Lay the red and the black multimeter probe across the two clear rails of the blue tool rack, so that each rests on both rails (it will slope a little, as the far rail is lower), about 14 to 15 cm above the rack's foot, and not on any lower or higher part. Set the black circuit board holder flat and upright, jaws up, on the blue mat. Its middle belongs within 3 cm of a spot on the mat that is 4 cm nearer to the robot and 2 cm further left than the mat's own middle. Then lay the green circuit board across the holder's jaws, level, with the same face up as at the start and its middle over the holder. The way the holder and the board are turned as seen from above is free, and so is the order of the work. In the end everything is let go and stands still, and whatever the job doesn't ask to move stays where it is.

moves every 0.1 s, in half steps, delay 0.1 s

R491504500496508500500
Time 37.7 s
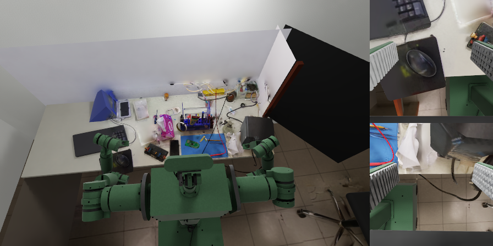C560 R605803378499595532600498508087e615791329 L388802382500595531600499504087e385787324

R484508500491516500500
R464514503481530501489
R448520503471544502489e442480543
R440522505469548506483e439480539
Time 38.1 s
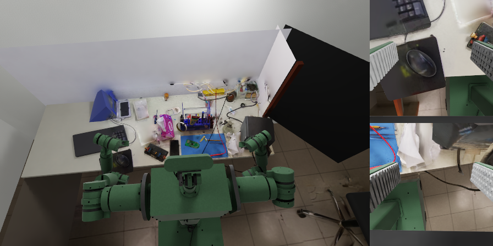C560 R599806377504598520599498488079e606789334 L388802382500595531600499504087e385787324

R440524505469550510493
R436524503470552513488
R435524502471552516492
R435524502473552519486
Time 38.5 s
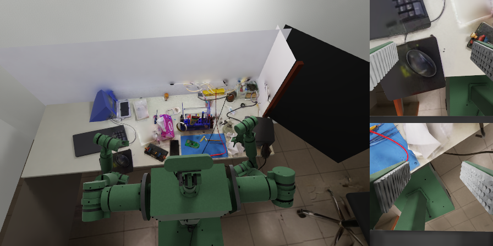C560 R585812378498600495587499450061e592785340 L388802382500595531600499504087e385787324

R436524503474552522493
R436524503476552526487
R435524505480552528493
R436530503484550528487
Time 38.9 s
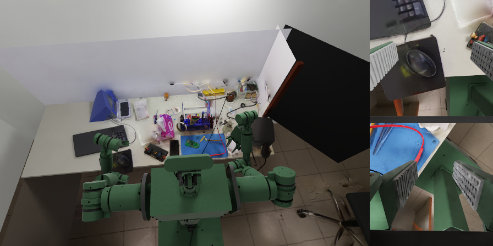C560 R571817379475595481559500419044e582783340 L388802382500595531600499504087e385787324

R436534503486550529492
R443550503489548528488
R448566503492542527494
R470556497494524515500
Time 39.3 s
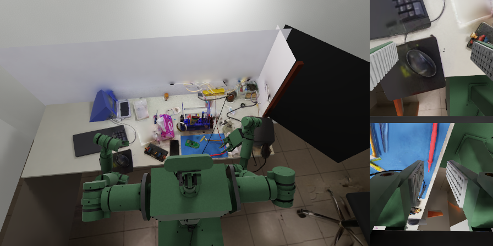C560 R559825381451586487528501404030e577786333 L388802382500595531600499504087e385787324

R491542495497508505500e510518469
R498522499e513512484
R501506498
hold
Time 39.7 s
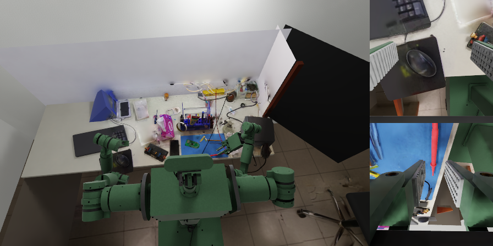C560 R555834381443582491517500401025e577790325 L388802382500595531600499504087e385787324

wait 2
R492514498500502500500
R483530497500504500500
R481540496498504499500
R483546497
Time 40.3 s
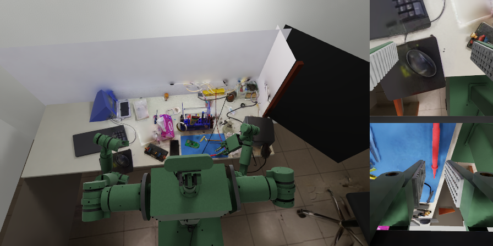C560 R552839381443582492515500401025e576791323 L388802382500595531600499504087e385787324

R490534497
R499524497
R501512498500500500495
R501502498500500500495e508504493
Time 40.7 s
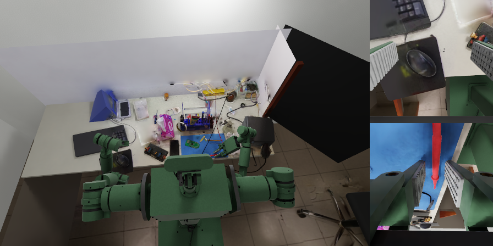C560 R550845381443582492514500401025e576792320 L388802382500595531600499504087e385787324

R500500500501500498495e507504495
R502500501501500498495
R500500500500500500495
R500500500500500500495
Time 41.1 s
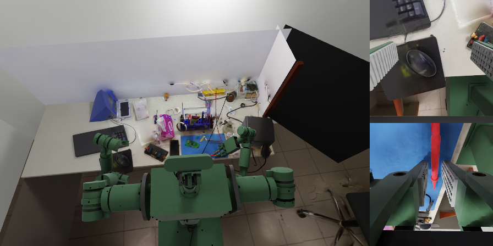C560 R550845380444582492514500401017e577792319 L388802382500595531600499504087e385787324

R500500500500500500495
R500500500500500500495
R500500500500500500495
R500500500500500500495
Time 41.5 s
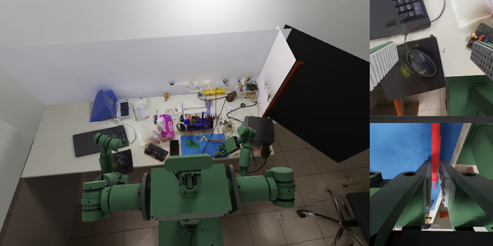C560 R550845380444582492514500401009e577792319 L388802382500595531600499504087e385787324

R500500500500500500495
R500500500500500500495
R500500500500500500507
hold
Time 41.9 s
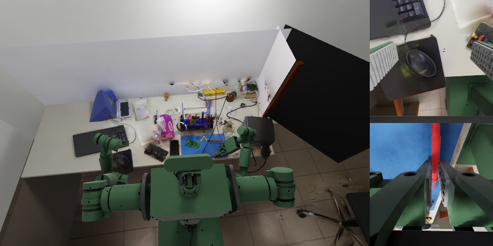C560 R550845380444582492514500401008e577792319 L388802382500595531600499504087e385787324

hold
hold
R500480500
R500462500
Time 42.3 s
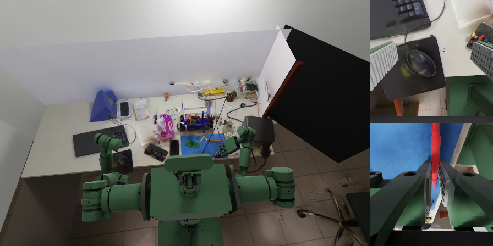C560 R551844380444582492514500401008e576792320 L388802382500595531600499504087e385787324

R495426513500512500500
R492394523501522498500
R487390541501534498500
R482394552499546497500
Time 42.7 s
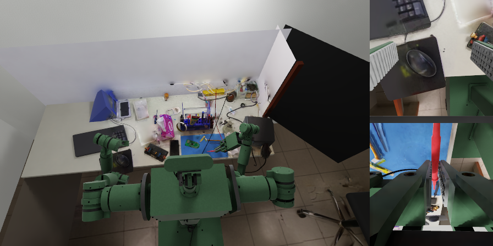C560 R550827384444583499501499400008e572788325 L388802382500595531600499504087e385787324

R480396553497548496500e471468532
R479396555497548496500e478468536
R482404561499550497500
R479410566498550499500
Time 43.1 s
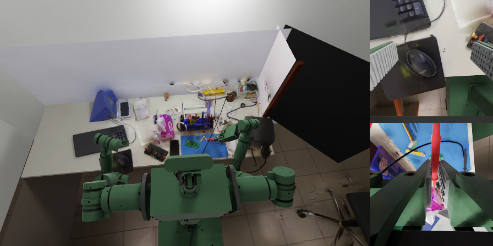C560 R546804396450585518462497408008e564780332 L388802382500595531600499504087e385787324

R479420575497550498500
R477430586497552498500e495462541
R476448592497552498500e507470541
R480462597495552497500
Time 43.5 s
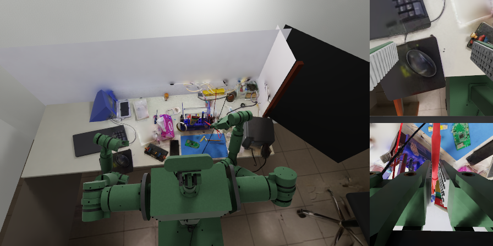C560 R541788414461586534427494431008e559770341 L388802382500595531600499504087e385787324

R478474602494552499500
R476486608496550500500
R478500609496548500500e523460549
R480508610496546500500e532454557
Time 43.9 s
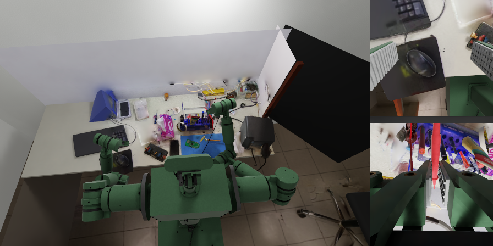C560 R536783438477588543406492467008e558760349 L388802382500595531600499504087e385787324

R488538599497538498500
R487564584498530499500
R493558549498516499500
R499542518e525506509
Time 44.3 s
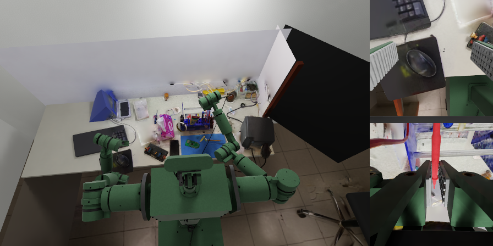C560 R532793458489588545401491493008e562753357 L388802382500595531600499504087e385787324

R501522507e521508507
R506506501
hold
hold
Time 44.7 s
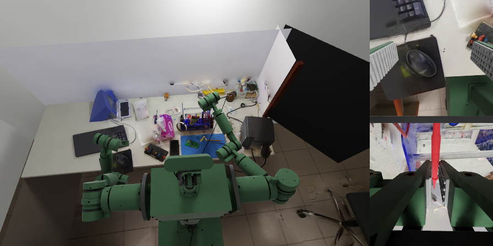C560 R532797460490589545401492494008e565754358 L388802382500595531600499504087e385787324

hold
R503516502
R504532505
R504542505
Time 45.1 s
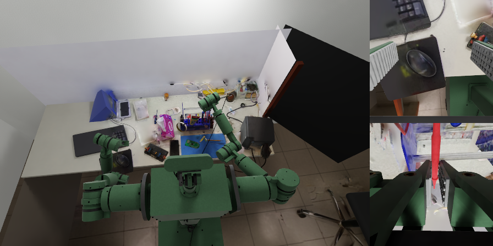C560 R533799460490589545401492494008e565755357 L388802382500595531600499504087e385787324

R505546503
R503536499e521518500
R501524498e521512503
R506512501
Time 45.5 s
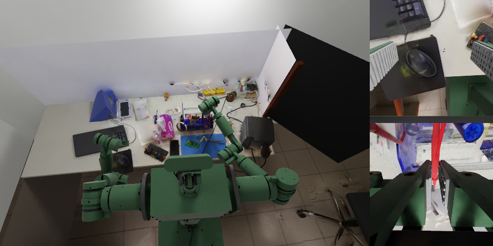C560 R533807461490589545401492494008e568758357 L388802382500595531600499504087e385787324

R502504501
R500502500499500502518
R500500500499500502518
R500498500500500500513
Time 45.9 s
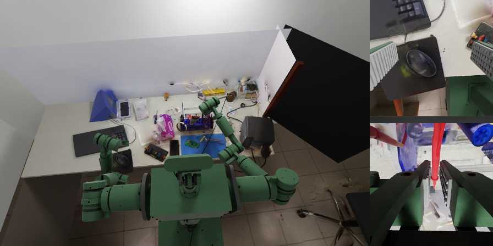C560 R533809461489589545401491494012e569759357 L388802382500595531600499504087e385787324

hold
Re510502503
Re510502503
hold
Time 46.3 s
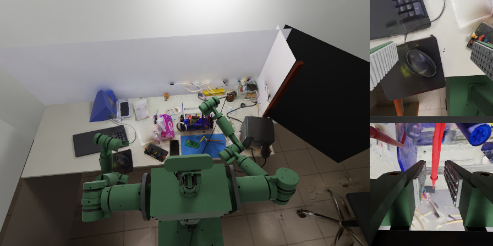C560 R533808461489589545401491494024e570759357 L388802382500595531600499504087e385787324

hold
hold
hold
hold
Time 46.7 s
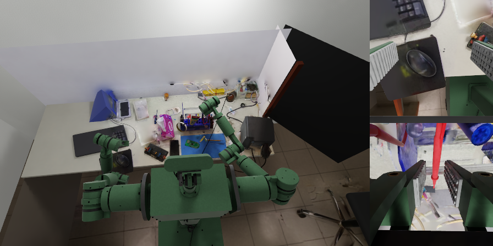C560 R533808461489589545401491494024e570759357 L388802382500595531600499504087e385787324

hold
hold
R499482497
R500462496
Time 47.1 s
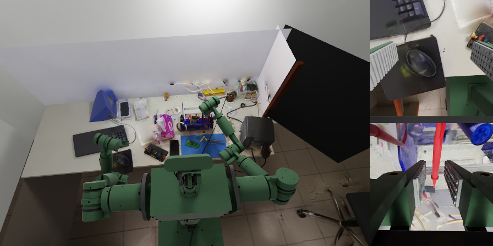C560 R533808461489589545401491494024e570759357 L388802382500595531600499504087e385787324

R502422485502498501500
R503388474502494501500
R505404441503480499500
R510428407505466498500
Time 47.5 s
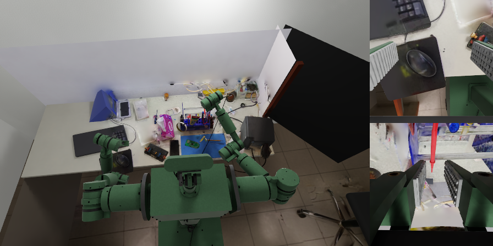C560 R534790454487589544401492489024e570756359 L388802382500595531600499504087e385787324

R510468391504458500500e530558475
R509496386504452500500e535566467
R504514386507450499500
R493524386506450501500
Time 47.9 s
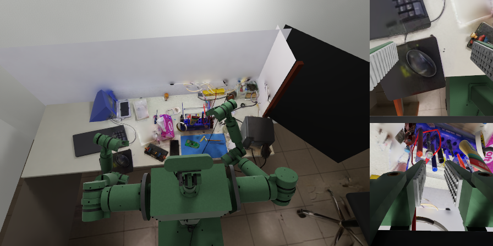C560 R536784430473587541411493455024e574767352 L388802382500595531600499504087e385787324

R480538393506448501500
R471546399506448501500
R461558405504450500500
R453568412505450503500
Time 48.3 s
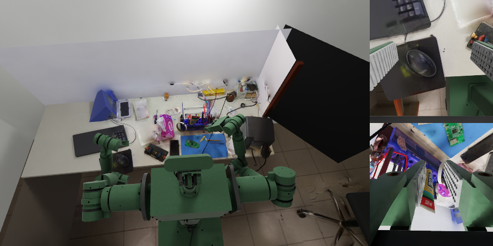C560 R531792406457585531436496423024e577780340 L388802382500595531600499504087e385787324

R448576421503450502500
R442580427503452502500
R441584428503454502500
R443588429503454502500
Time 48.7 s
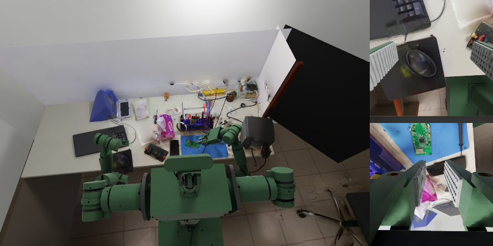C560 R518809389446583516470499404024e582790327 L388802382500595531600499504087e385787324

R453596440501462503500
R464604450499470502500e509518450
R480580470500482500500e503512463
R492552489
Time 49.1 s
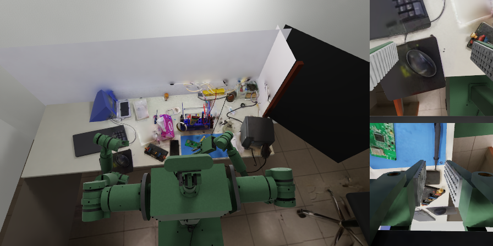C560 R508829378442582502497500400024e585794317 L388802382500595531600499504087e385787324

R499526497
R501506498
hold
hold
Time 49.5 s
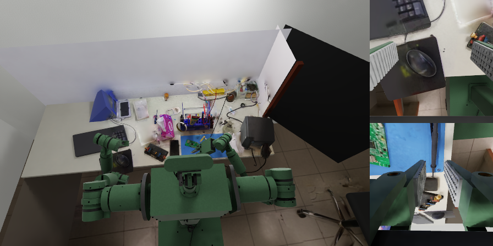C560 R508834377443582501498500400024e585795314 L388802382500595531600499504087e385787324

R488514500
R478528502500502500500
R479540500
R479548500500502500500
R489538499
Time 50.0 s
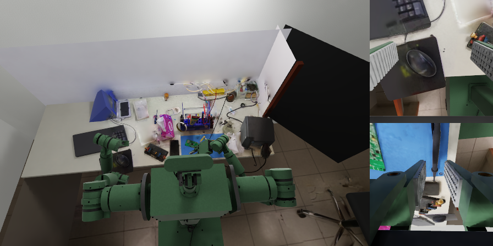C560 R503841377442582502497500400024e585795312 L388802382500595531600499504087e385787324

R499526497
R501512498500500500495
R501502498500500500495
R500500500500500500495
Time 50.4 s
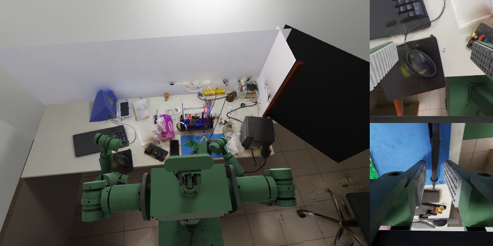C560 R503845377442582502496500400021e585795311 L388802382500595531600499504087e385787324

R499500502500500500495
R500500500500500500495
R500500500500500500495
R500500500500500500495
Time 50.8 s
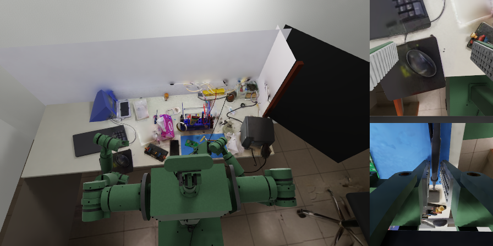C560 R503845377442582502496500400013e585795311 L388802382500595531600499504087e385787324

R500500500500500500495
R500500500500500500495
R500500500500500500495
R500500500500500500495
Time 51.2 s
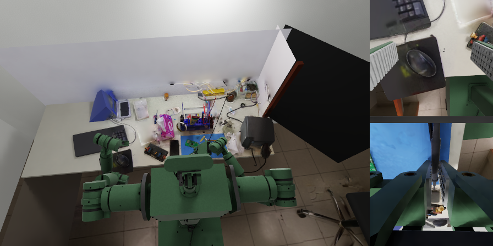C560 R503845377442582502496500400008e585795311 L388802382500595531600499504087e385787324

R500500500500500500495
R500500500500500500507
hold
hold
hold
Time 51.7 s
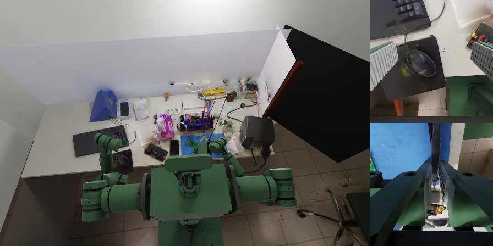C560 R503845377442582502496500400008e585795311 L388802382500595531600499504087e385787324

R500482500
R500464500
R501426510499508502500
R503396520497516501500
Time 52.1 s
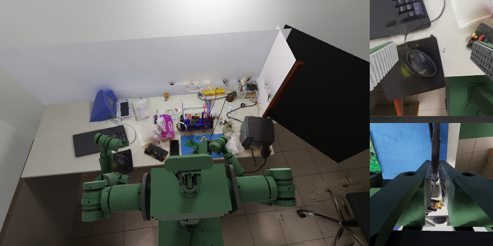C560 R503839377443582503495500400008e583795312 L388802382500595531600499504087e385787324

R505388532497528501500
R508386543497538501500
R507386545497540501500
R506386547497540501500
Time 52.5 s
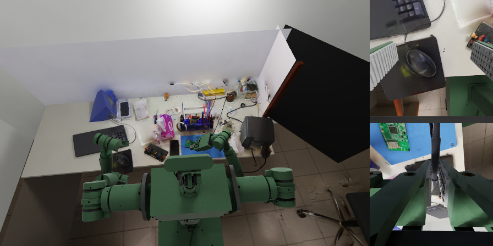C560 R505815385445582514471497404008e575790319 L388802382500595531600499504087e385787324

R507388550495542502500
R508390552496542503500
R508400564496542503500e476446571
R506410575496546503500e488440578
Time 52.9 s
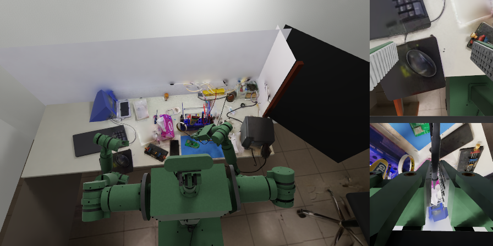C560 R508791396451583528441492420008e565780331 L388802382500595531600499504087e385787324

R509428590496548503500
R506442600496546503500
R505462606496546503500
R506478613495544504500e513448555
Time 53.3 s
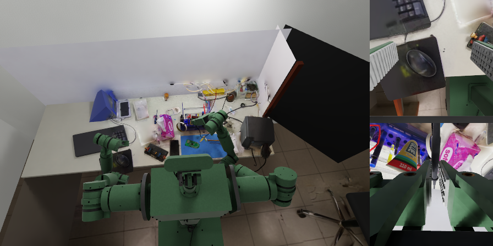C560 R509778414461583540418489444008e562768344 L388802382500595531600499504087e385787324

R505494615495542504500e520450555
R507504619498542503500
R506524613496538503500
R506542609495536502500
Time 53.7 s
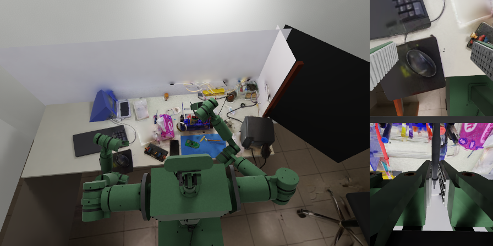C560 R510777443475583549404483478008e564756355 L388802382500595531600499504087e385787324

R506570579491522500500
R505594549487510499500e518476521
R504574525489504499500e523488517
R509544512493500496500
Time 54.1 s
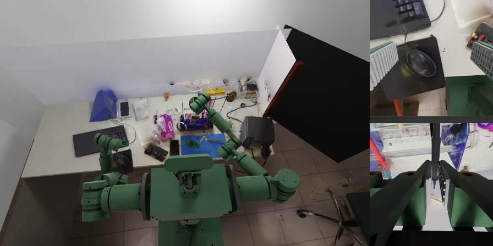C560 R510791458480586547402481494008e565748360 L388802382500595531600499504087e385787324

R502520505
R501504503
hold
hold
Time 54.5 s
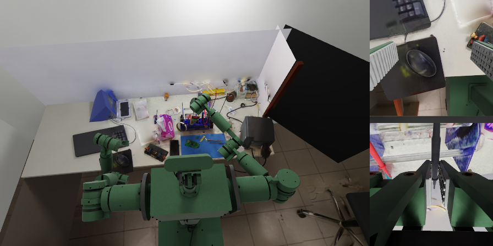C560 R511797459481587545402482494008e566747361 L388802382500595531600499504087e385787324

R497516501500500500500
R496532500
R497542498
R498548499498500499500
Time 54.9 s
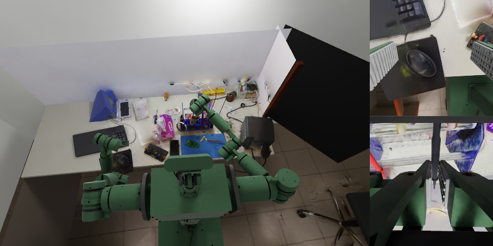C560 R510802459481587545402482494008e566749360 L388802382500595531600499504087e385787324

R498536499e503502499
R498522499
R503512499
R501504498
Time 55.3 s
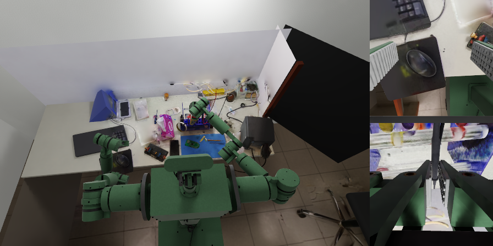C560 R510808459482588545402483494008e566750360 L388802382500595531600499504087e385787324

R500502500500500500518
R502500501498500499518
R500500500498500499514
hold
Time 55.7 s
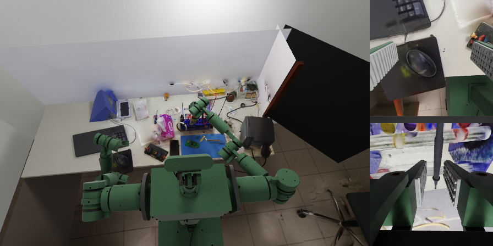C560 R510809459482588544402483494023e566750360 L388802382500595531600499504087e385787324

hold
hold
hold
hold
hold
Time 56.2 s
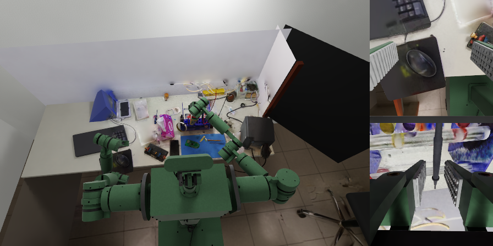C560 R510809459482588544402483494024e566750360 L388802382500595531600499504087e385787324

hold
R501480498502500501500 L509504500500510500500
R500462496504500500500 L518506501502522501500
R499424493506502501500 L536514502504542500491
R499390490509502500500 L554520502505560498491
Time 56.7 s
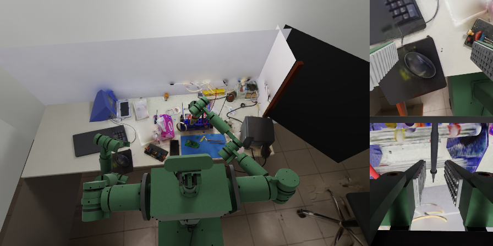C560 R510802458482587546402483494024e567750360 L391803383504594532599499490086e384788323

R498386467507494499500 L559524501504568497488
R499392440505484498500 L561526502504572497495
R500428410499472497510 L559524501505570498492
R500466385494464494510 L559524501504570497494
